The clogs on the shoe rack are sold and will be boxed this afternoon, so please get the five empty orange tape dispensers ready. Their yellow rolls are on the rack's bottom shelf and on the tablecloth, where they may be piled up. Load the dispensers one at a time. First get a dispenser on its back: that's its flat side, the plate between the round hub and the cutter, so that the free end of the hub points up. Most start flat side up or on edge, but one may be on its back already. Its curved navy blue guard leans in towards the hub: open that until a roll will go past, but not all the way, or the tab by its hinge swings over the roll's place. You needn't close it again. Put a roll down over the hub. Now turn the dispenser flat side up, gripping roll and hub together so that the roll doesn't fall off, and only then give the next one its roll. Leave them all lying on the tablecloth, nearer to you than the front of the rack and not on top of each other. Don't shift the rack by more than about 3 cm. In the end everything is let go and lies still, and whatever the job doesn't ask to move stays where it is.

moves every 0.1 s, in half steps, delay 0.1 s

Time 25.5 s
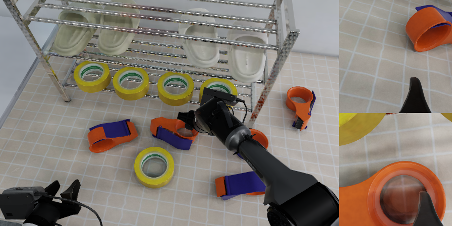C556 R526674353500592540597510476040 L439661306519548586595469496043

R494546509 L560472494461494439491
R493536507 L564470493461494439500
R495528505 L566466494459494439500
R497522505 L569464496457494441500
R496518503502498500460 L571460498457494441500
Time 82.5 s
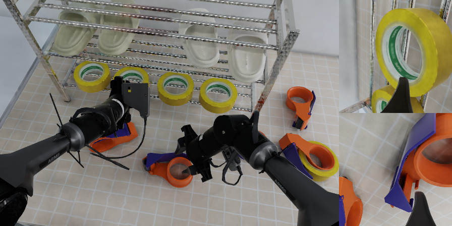C556 R510666321458590506535522409047 L470656370508564576497576436069

R498496502
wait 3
R495514503500504498500 L500510510500498502500
R491530506500506498500 L500520518
R491546506500508498500 L500534531
R493564504498508498500 L499542537501500504500
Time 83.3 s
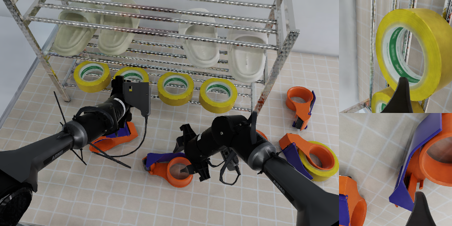C556 R509667322458590509532524409047 L470659373506564576497577436069

R496564499496506499500 L500540539
R498556498 L501532535
R497544496 L502524528
R497538496 L501518524
R497526496498498498507 L500514518
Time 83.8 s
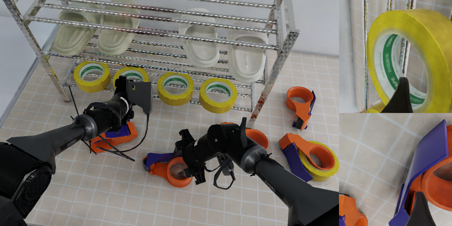C556 R509675323459590510529524407047 L470666380506564576495577436069

R498518500498498498507 L501510514
R496516503496498499515 L500508510500500500460
R498516509496498499513 L500506508500500500460
R496516511496498499518 L499504504500500500460
R499516513495498497513 L498502502500500500460
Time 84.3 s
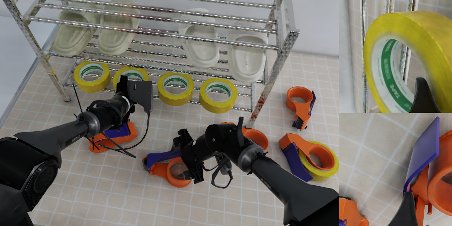C556 R508676325458590511529524407068 L470668382506564576496577436042

R499516513495498497518 L498500500500500500460
R498516511495500497513 L498500500500500500460
R503516504495500497506 L501492504502500500490
R505516497493500497500 L501484506504500499490
R505512495493500497488 L502478508
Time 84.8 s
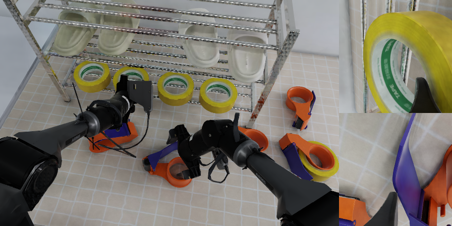C556 R506676328458590512529526408089 L470668383507564577495577436041

R505510493493500497488 L502472508506500499490
R509494496495498497493 L498474490504500501490
R512480498498496498500 L494478469502498500490
R523452503504490499500 L492458440
R538430508510484498500 L494440420506500501490
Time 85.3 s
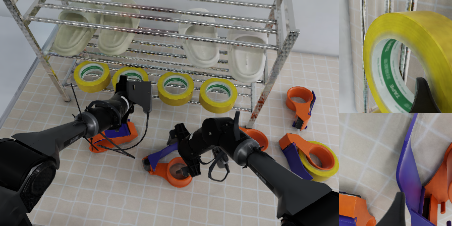C556 R506673329458590512530526408078 L470667379507565576495576436041

R566422511522470498475 L511440394508508509490
R588426508530460498475 L526454376507514515490
R599436506538456494486 L551474371507522523490
R600446500541454492500 L568484374508528529490
R596454492543454489500 L577488380509530533490
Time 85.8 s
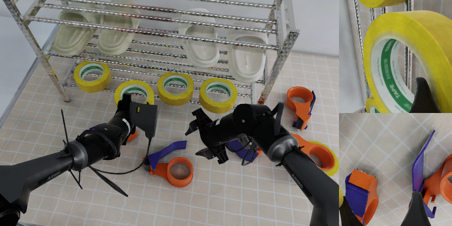C556 R523656332456587523551545427051 L478660355510563577479577439041

R594458489542454487500 L578490384509532535490
R591460487544456485500 L580490385509532535490
R589460486545458482500 L579494386507530535490
R584462483547460480500 L577496386507530535490
R582464481547460478500 L575496389507528535490
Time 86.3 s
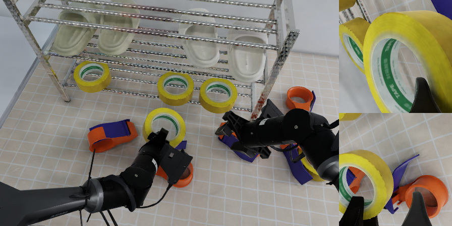C556 R542646329456582536574556463051 L498660330516563576447570453041

R579468478546462474500 L562496405506524531490
R577470476545464472500 L547496423506520527490
R572472473545464468500 L528496445504512522490
R570474471544466466500 L516496460506508517490
R567478468543468462500 L507494474504504511490
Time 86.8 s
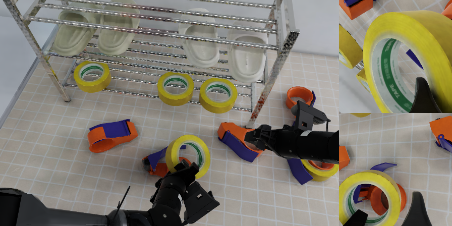C556 R558639324460577550589545502051 L509662314517564575429561464041

R565480466543468461500 L505492483504502509490
R559482467541470459500 L500490492503500505490
R555484468539472459500 L497490496
R543490473530478465500 L494490499
R534494479525482470500 L494490499
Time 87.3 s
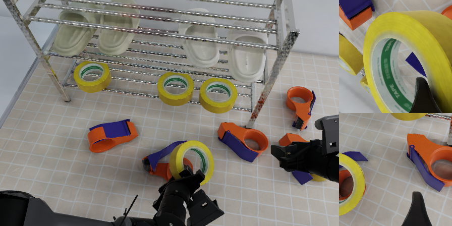C556 R568635317468571563594518528051 L511662312517564575427559466041

R525498485516488478500 L494490499
R518498488513492485500 L494490499
R513500493508496490500 L494492499
R509502496507496493500 L494492499
R508504498 L494492499
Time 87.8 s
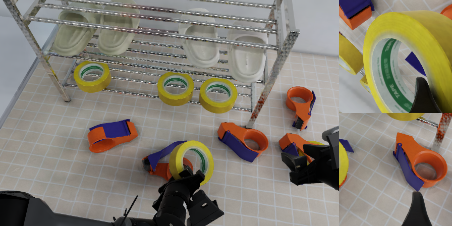C556 R573633314473568568593501537051 L510662312516564575426559466041

R506504499 L496492501
R504504501 L496494501
R502504502 L496492501
R502504502 L496492501
R502504502 L496492501
R502504502 L496492501
R502504502 L496492501
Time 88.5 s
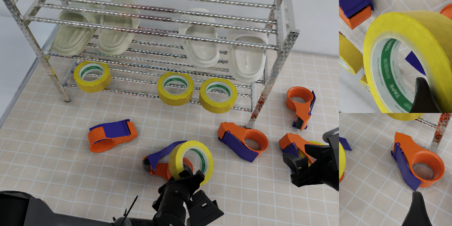C556 R573633314473568568593499538051 L510662312516564575426558466041

L496494501
L498496500
L500496500
L500496498
L500496498
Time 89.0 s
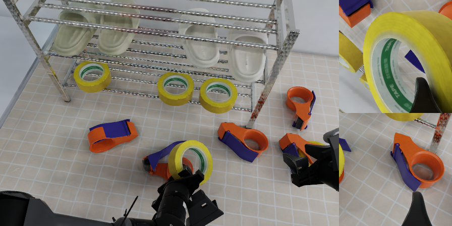C556 R573633314473567569593499537051 L510662312515564576426558466041

L500496500
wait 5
L498508500
L498522500500502498490
L496534499497504496490
L496546499496506499490
L496550501496506499490
L496550503
L496544503
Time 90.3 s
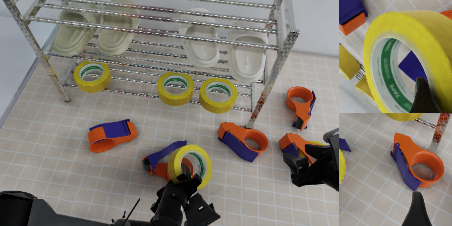C556 R573633314473567569593499537051 L509668311519565574427559466041

L495538503
L491526506
L486516509
L482512510
L480510510
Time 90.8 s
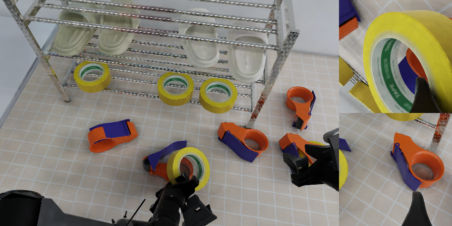C556 R573633314473568569593499537051 L508672312519565574426559466041

L479508508500498498490
L481506508
L483510508498492490490
L485512507496486482490
L487520505493478477490
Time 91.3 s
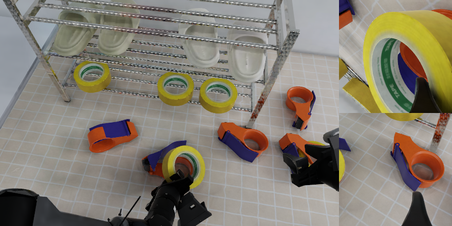C556 R573633314473568569593499537051 L506672313519565574431562463041

L488524502492474473490
L490526502492472471490
L492528500492472469490
L492528500492472469490
L492528500492472469490
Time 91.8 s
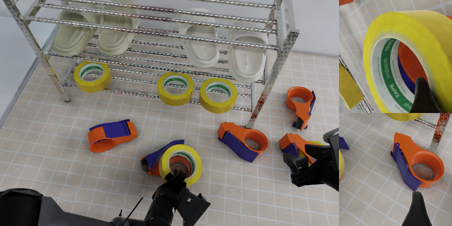C556 R573633314473568569593499537051 L505675313519564574455573448041

L492528500490474473490
L493530497491476475490
R494508501495502503500 L496522499493478477490
R488518502487504505500 L500516500494480479490
R475534505475508507500 L500512498495488487490
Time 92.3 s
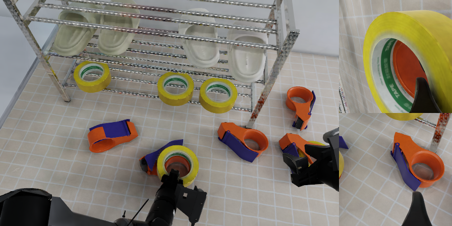C556 R573634314473568568593501537051 L505677313519565574479576439041

R464546505467510509500 L500510498499494494490
R455556507462516506500 L500508498
R448562507458520503500 L498508498
R445560509460524496500 L494504493499500504520
R445558511465526491500 L489502486499500504520
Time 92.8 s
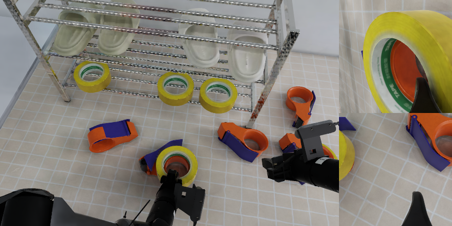C556 R563648314475585547596515525051 L506678313519565574485576437043

R442550514475528487500 L485500477497500507516
R439544519483528485500 L479500470495500505500
R431536520491528486500 L472494473492498502500
R427532523499528484500 L467490478489496496500
R417526523507526486500 L451478488483490487491
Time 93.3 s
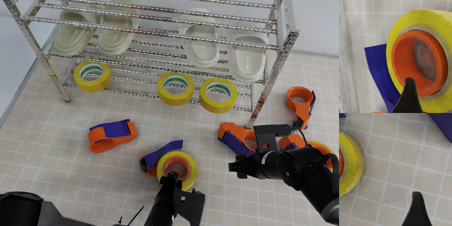C556 R550659316490593536599508507051 L505674309520565573486576436059

R409522523514526489500 L441470492478488480491
R398516519521522494500 L428462498469484470495
R393512516526520497500 L422458506464482463500
R402504510527514501500 L420456508461482457500
R414500508523510503500 L422456508462484455500
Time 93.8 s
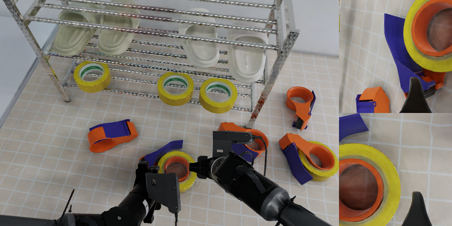C556 R529666318503589545600501491051 L491660311529571564514563424051

R436494505519506504500 L436458507466486456500
R450492504515504505500 L450460504471490459500
R464490503513502503500 L460464506476492464500
R472490504511502504500 L467466507481492467500
R482490504509500502500 L473468508482492471500
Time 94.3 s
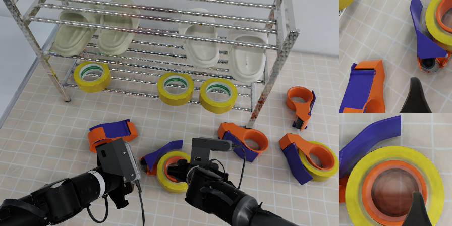C556 R519667318503585552599503488051 L477650313541574554538540417051

R489488504506500501500 L473466510484490471500
R493488506 L471466510482490471500
R493490506 L468466511482490471500
R495490505 L466462513479490468500
R495490503 L464458516478490464500
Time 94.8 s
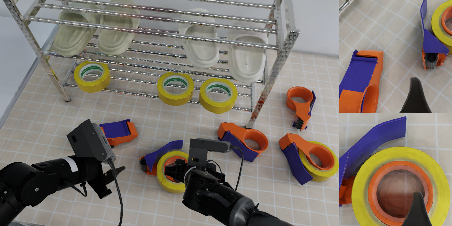C556 R518667318503585553599504488051 L469643316550572548552520417051

R495488503 L470458514483492465500
R495488503 L478460513487494468500
R495488505 L486470511491496475500
R495488505 L488480513492496481500
R496488503 L492488512495496485500
